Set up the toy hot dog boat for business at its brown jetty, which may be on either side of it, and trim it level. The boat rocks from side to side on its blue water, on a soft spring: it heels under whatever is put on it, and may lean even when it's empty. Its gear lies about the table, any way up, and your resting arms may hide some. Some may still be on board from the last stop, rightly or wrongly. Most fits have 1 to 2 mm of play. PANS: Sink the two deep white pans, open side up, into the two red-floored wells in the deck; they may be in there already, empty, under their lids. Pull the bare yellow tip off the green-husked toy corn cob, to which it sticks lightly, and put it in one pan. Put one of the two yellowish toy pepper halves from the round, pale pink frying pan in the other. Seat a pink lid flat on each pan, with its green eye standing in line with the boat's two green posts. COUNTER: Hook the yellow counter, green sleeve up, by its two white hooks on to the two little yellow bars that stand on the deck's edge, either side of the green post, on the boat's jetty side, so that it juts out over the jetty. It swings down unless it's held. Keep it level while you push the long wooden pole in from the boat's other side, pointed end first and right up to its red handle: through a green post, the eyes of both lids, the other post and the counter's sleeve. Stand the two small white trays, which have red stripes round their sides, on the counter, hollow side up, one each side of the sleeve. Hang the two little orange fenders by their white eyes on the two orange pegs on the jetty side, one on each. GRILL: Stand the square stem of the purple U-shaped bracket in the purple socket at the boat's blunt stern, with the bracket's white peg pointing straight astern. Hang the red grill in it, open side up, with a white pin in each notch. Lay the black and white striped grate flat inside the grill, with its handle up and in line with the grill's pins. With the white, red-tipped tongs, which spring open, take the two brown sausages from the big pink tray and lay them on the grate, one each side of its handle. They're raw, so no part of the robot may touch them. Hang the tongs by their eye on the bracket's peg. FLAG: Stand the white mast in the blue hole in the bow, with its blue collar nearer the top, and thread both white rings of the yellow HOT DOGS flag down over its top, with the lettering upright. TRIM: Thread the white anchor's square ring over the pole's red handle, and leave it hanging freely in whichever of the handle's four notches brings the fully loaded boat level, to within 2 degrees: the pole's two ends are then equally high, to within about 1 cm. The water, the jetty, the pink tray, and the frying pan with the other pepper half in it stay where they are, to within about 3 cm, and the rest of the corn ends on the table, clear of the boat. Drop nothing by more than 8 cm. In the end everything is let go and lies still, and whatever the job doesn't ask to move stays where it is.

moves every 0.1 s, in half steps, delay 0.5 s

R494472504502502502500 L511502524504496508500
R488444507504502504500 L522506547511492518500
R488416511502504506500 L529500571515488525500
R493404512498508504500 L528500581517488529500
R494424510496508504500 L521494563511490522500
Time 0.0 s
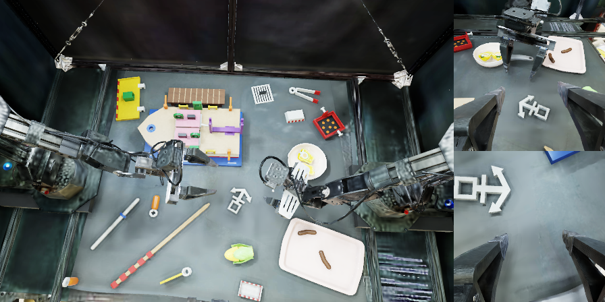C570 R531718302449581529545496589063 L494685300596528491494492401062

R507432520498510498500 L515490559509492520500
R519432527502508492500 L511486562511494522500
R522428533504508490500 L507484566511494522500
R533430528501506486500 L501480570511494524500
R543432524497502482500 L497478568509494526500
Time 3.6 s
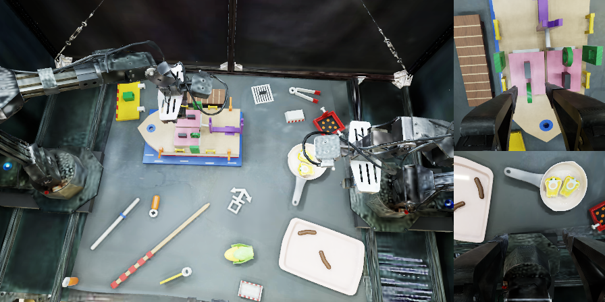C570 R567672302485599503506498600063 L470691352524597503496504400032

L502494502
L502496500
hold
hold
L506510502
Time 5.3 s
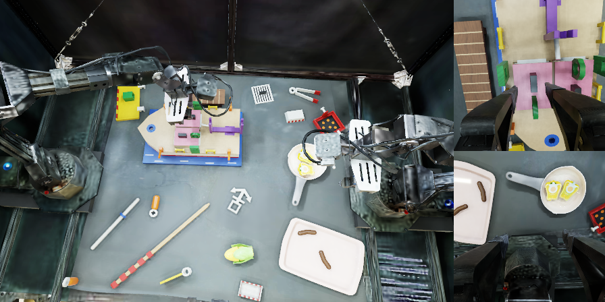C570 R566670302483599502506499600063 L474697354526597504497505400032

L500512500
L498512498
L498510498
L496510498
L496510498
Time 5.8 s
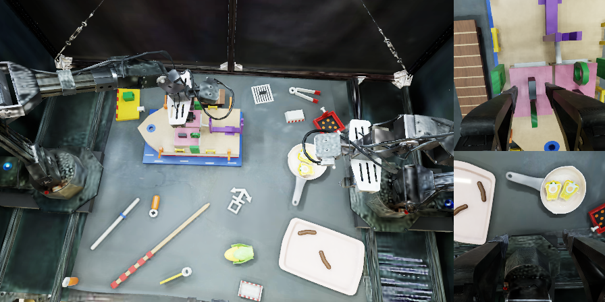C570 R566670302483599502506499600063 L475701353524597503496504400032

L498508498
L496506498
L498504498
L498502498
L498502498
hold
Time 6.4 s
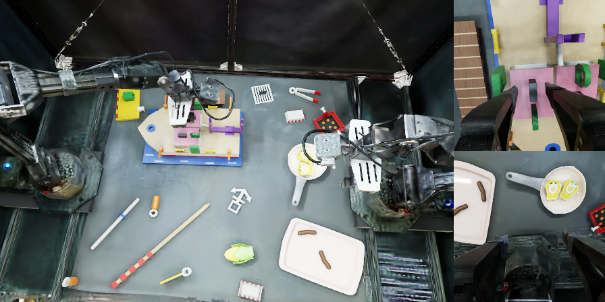C570 R566670302483599502506499600063 L475701353524597503497504400032

hold
L500500498500500500469
L500500498500500500469
L500500498500500500482
L500500498500500500492
L500500498500500500492
L502500500500500500492
hold
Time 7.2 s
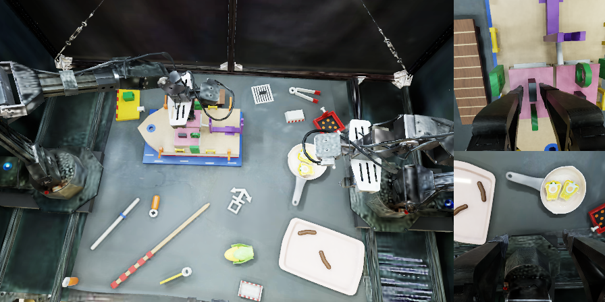C570 R566670302483599502506499600063 L474702353524597502497503400013

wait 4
L502484502502500498493
L506470504
L504458502
L502450502
L486458503
L470472505500498496493
L460478506
L454480506
L452480500
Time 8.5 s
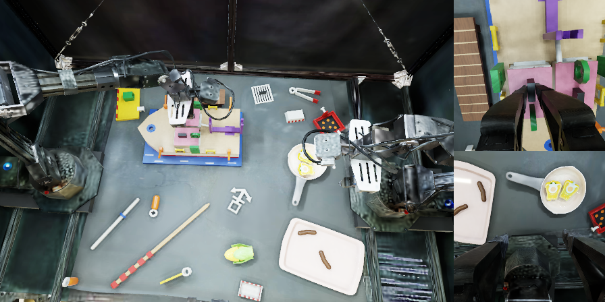C570 R566670302483599502506499600063 L474700353522597502496503400008

L448480498
L434482495
L424482494
L430486493
L429492487498498500493
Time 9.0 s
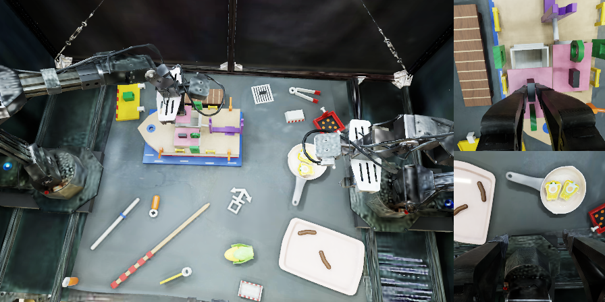C570 R566670302483599502506499600063 L467696353523597502496503400008

L425496481
L419496480
L443498487
L445504483498500500493
L437510473
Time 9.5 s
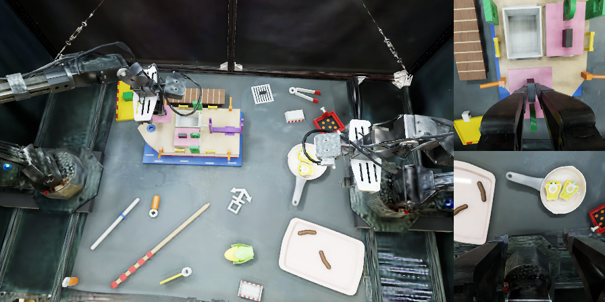C570 R566670302483599502506499600063 L453693352523597502496503400008

L425512469
L445510479
L451524482498500500493
L447542480
L445548483496500498493
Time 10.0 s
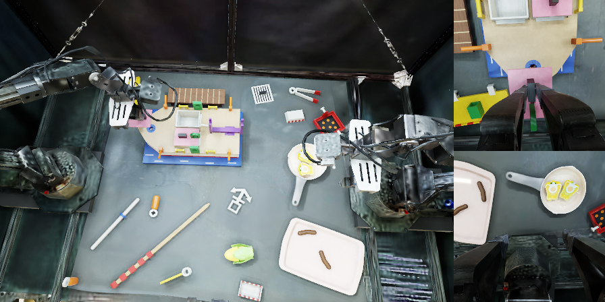C570 R566670302483599502506499600063 L439693347523597502496503400008

L455560490
L468566497494500498493
L478564499
L482558501
L486550501
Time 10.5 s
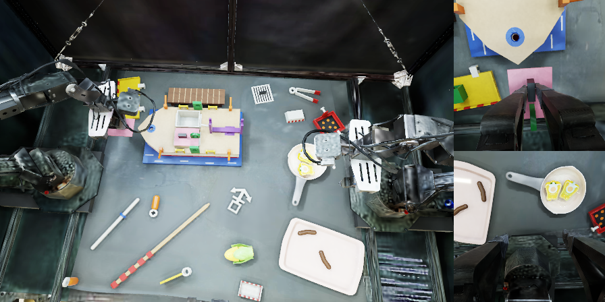C570 R566670302483599502506499600063 L426697342524597501494503400008

L488542501
L488536499
L490530498
L492526500
L492524500
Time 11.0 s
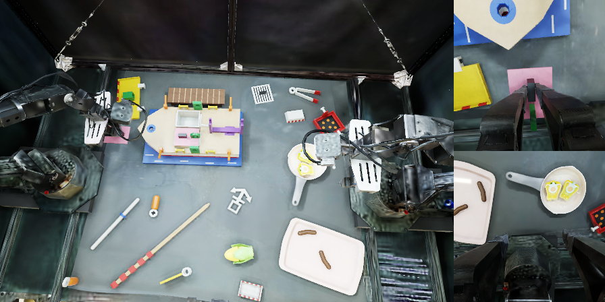C570 R566670302483599502506499600063 L420709342525597500493501400008

L490522498
L490522498
L492520498
L494516498
L496510496
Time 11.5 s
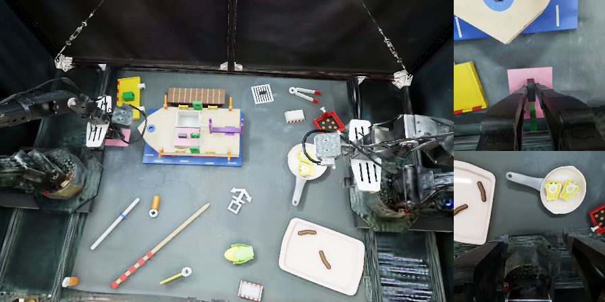C570 R566670302483599502506499600063 L418715342525597500493501400008

L496508496
L496508496
L496508496
L496506496
L496504496
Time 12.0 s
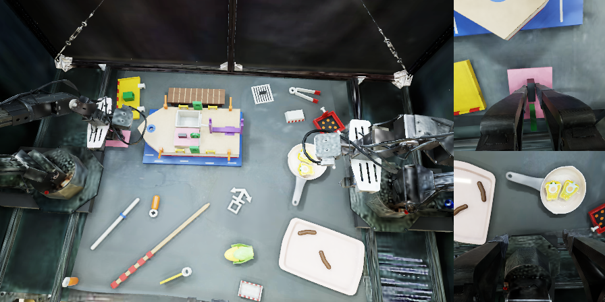C570 R566670302483599502506499600063 L417718343525597500493501400008

L498504498
L498502498
hold
hold
hold
L500506498
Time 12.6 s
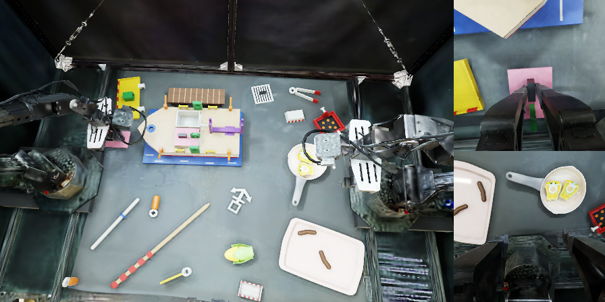C570 R566670302483599502506499600063 L417718342525597499494500400008

L500512498
L502516498
L500516498
L502516500
L500518500
L502512500
L500506498
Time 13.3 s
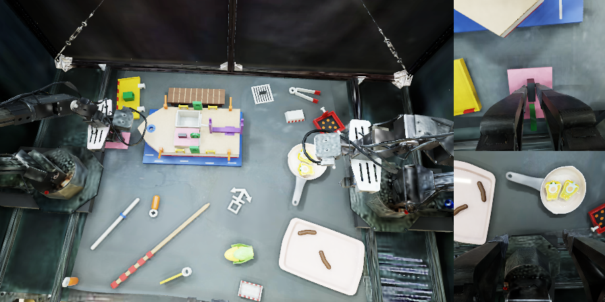C570 R566670302483599502506499600063 L417720342525597498494500400009

hold
L500500500
hold
hold
hold
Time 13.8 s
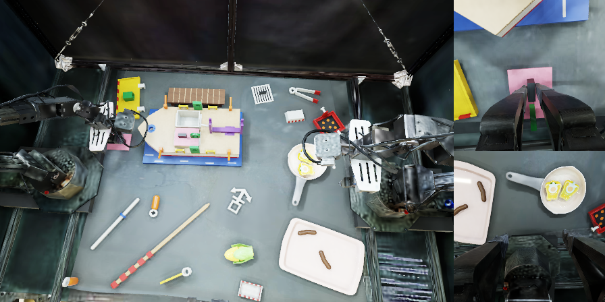C570 R566670302483599502506499600063 L417723342525597498494500400009

L500500500500500500515
L500500500500500500515
L500500500500500500512
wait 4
L496480500
L492462500
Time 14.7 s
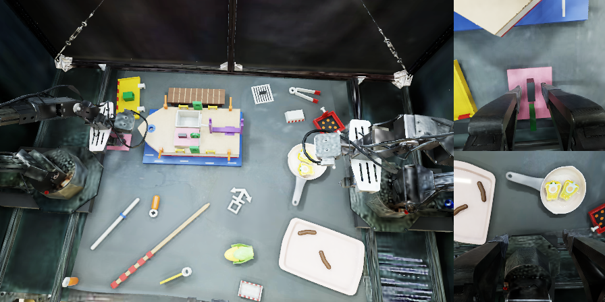C570 R566670302483599502506499600063 L417723342525597498494500400022

L486436505
L482420509
L488442509
L496470508
L502486508
L502490508
L502494506
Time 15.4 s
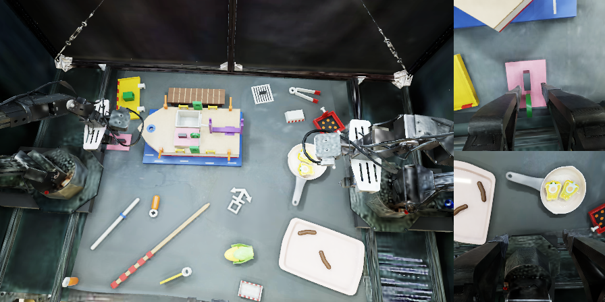C570 R566670302483599502506499600063 L415716341524597497493499400022

L502496504
hold
hold
hold
hold
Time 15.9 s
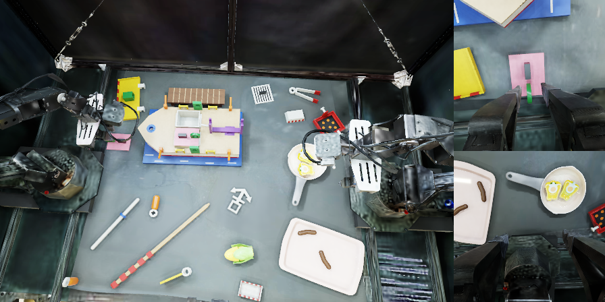C570 R566670302483599502506499600063 L413711342524597498493499400022

R481514481496492504500 L518484489500504502500
R462530464492486506500 L535468476496508504500
R466530466492486504500 L533472474496510502500
R462532458490484508500 L533466472498510502500
R454532452489484513500 L533458470498506504500
R451532446487482513500 L538454464498508506500
R451532442487484515500 L534452458500508506500
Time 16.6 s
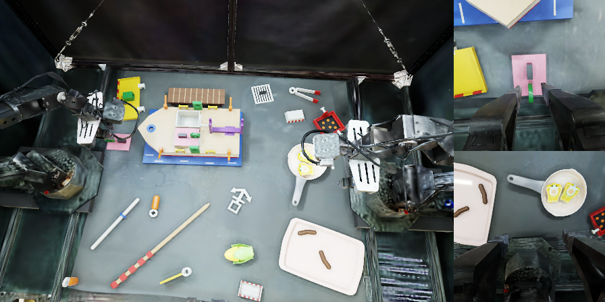C570 R564671300481598501504500600063 L415709342524597498495499400022

R451534438487486515500 L532450456500506506500
R451534436485486515500 L530448455500506506500
R453532434485486517500 L524446453502506504500
R455534434485488517500 L522444451502504504500
R457532432485488517500 L520444451
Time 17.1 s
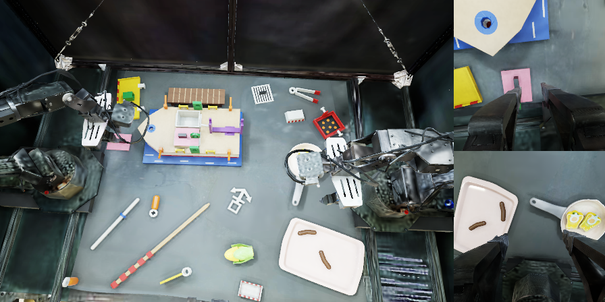C570 R553677291474596491493507600063 L422700335521598495491496400022

R459534430487492517500 L514444449504502502500
R461536432487494517500 L508444450506502502500
R463536432487494517500 L508442448506502502500
R465538434487498519495 L504442450
R467542433487500521495 L498442452504500500500
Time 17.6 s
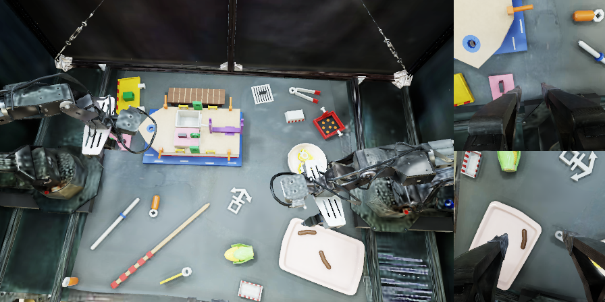C570 R542684278463590478483516597063 L428689325517598494491496401022

R469542433489500521500 L494442452506498498500
R473550441493506520500 L497462470
R476556447497510522500 L499482486
R482548457499510520500 L502494500
R491552472505514522500 L502498504
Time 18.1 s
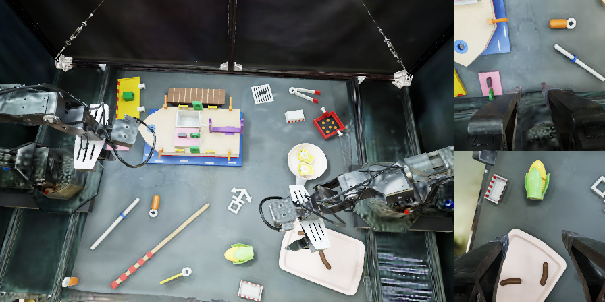C570 R532691264452582469477523595060 L430676314515599497493498400022

R497556488509516522500 L502498506500500500500
R502548496511516518500 L502498506
R502536510513518517500 L502500506
R501528522517520519500
R501520520517516519500
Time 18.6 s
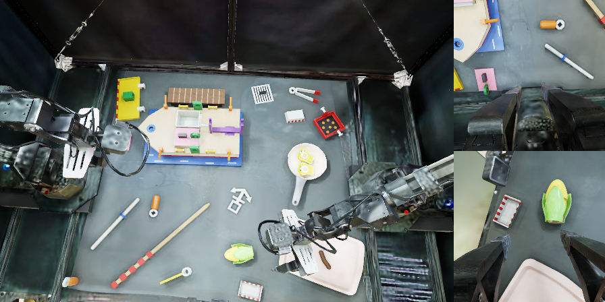C570 R525702253438572469478522595059 L429671309516599499494500400022

R503518516513510513500
R503516514510506510500
R505514512508504506500
R506512510508502504500
R506510508506502504500
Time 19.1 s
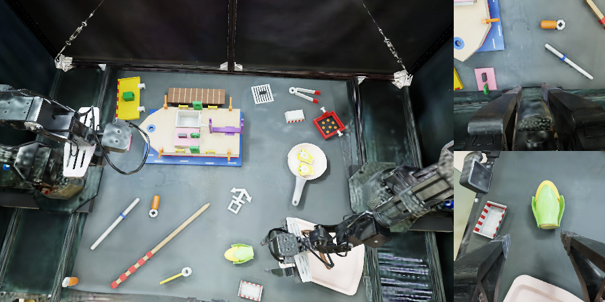C570 R523711254424563485488510599059 L429671309516599499495500400022

R506510506506502506500
R504512508506502506500
R508508504
R508504504
R508498500
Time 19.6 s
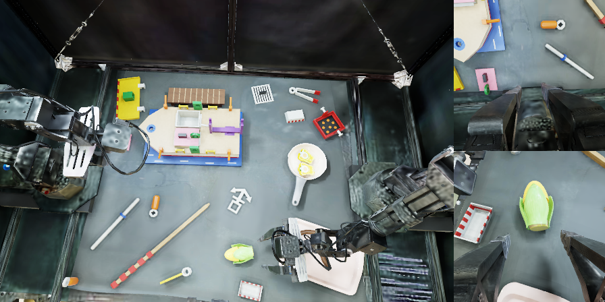C570 R522714256420559493493502600059 L429670309516599499494500400022

R510498500
R510498500
R510498500
R506496500
R502494500
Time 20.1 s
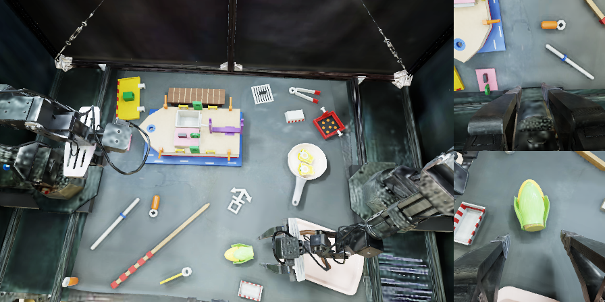C570 R521716257418557497495499600059 L429670309516599499494500400022

R500494500
R500494500
hold
hold
hold
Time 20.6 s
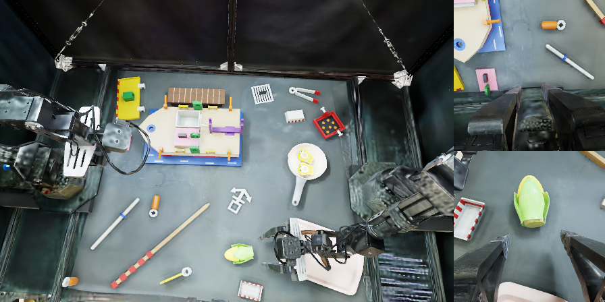C570 R522717258419558496494498600059 L429670309516599499494500400022

hold
hold
R484504499500502500500
R466508498500506502500
R456516496
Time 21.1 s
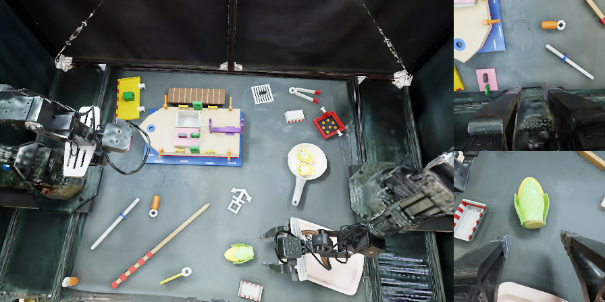C570 R522716257418557496494499600059 L429670309516599499494500400022

R456520500
R466516504
R470514505
R472514503
R472514503
R476512505
R478508505
R484510503
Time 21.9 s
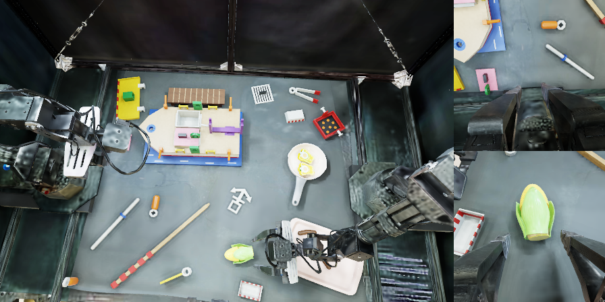C570 R517719256418557497495498600059 L429670309516599499494500400022

R488514501500502498500
R490514500
R492510500500500498500
R492506502
R492504502
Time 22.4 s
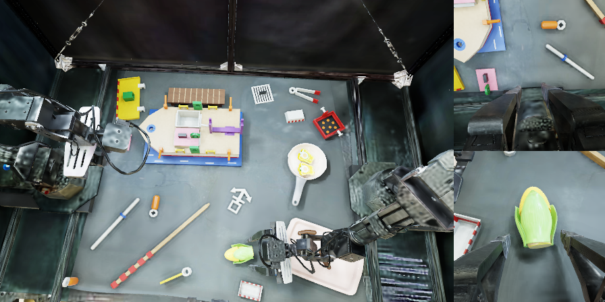C570 R514721256418557497495498600059 L429670309516599499494500400022

R492504504
R492504506
R492504506
R492504504
R494502500
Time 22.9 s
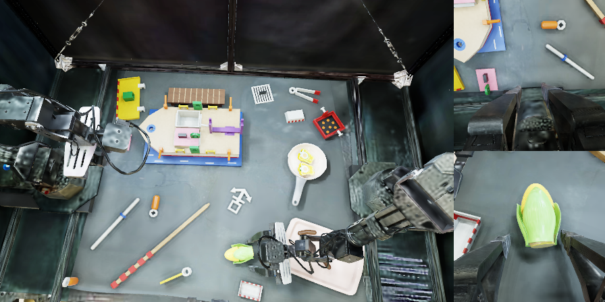C570 R514723255418558496494498600059 L429670309516599499494500400022

hold
hold
hold
hold
R500500500500500500467
R500500500500500500467
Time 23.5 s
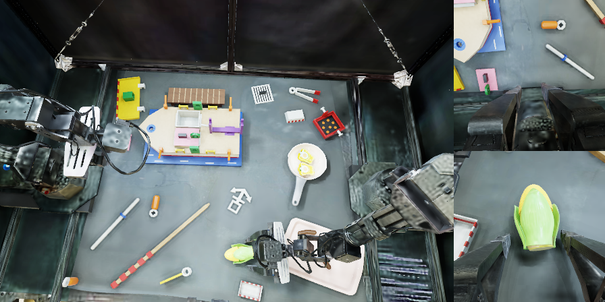C570 R513723256418558497495498600059 L429670309516599499494500400022

R500500500500500500480
R502500500500500500484
R500500500500500500484
R500500500500500500484
hold
hold
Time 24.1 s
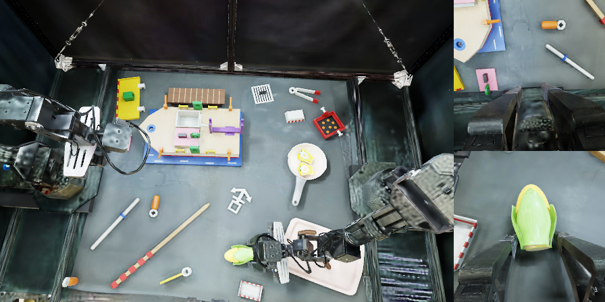C570 R513723256418558497495498600042 L429670309516599499494500400022

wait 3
L530504497504494498500
L558508493506492496500
L556506491506494496500
L561508487506494494506
L569508483508492492506
L581510478508492490500
L557504483506496492500
L555508481504496492500
L563510475504496490500
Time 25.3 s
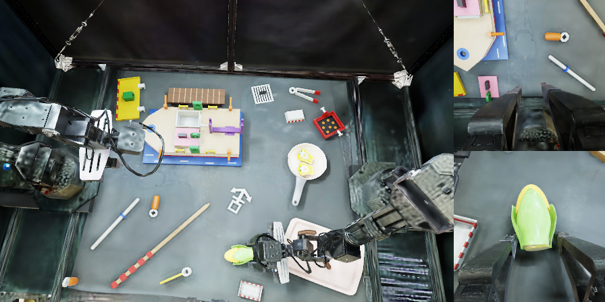C570 R513723256418558497495498600042 L437672309516599503498503400024

L575514469505496488500
L555508475504498490500
L553508472504498490507
L560514465504496490507
L568518455503498488500
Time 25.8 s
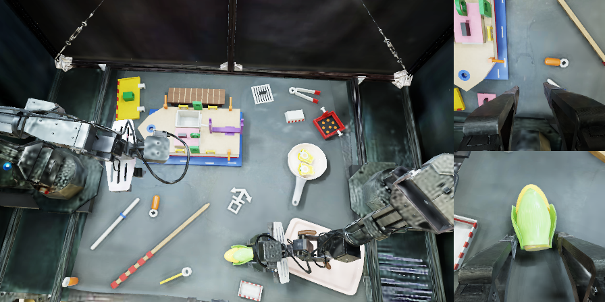C570 R513723256418558497495498600042 L451676305520598508504508400028

L550512466502500490500
L548512464501500488500
L552516458501498488500
L560520447501500486500
L542512458500502490500
